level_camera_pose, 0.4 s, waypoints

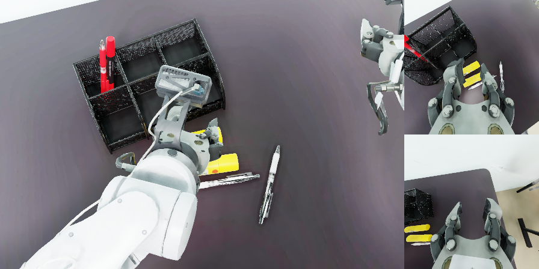R 266 702 384, -9 56 82, 99 1 11, 51. L -4 777 256, 23 69 69, 96 -5 -27, 33. Camera 914, 0 96 29, 100 0 0
R567675346491556582599501511051 L499694314523569569596495473033

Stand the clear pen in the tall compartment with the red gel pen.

R567675346490556582599500511050 L531713307521593530596486475034
